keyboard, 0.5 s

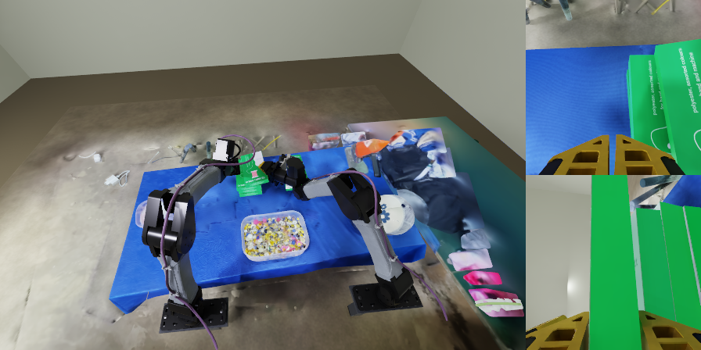R -27 720 623, -81 16 56, 20 98 0, 23. L -166 672 594, -8 72 69, 99 0 11, 0. Camera 815, -2 78 63, 100 3 0

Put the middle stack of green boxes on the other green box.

R> r2 s1 x4
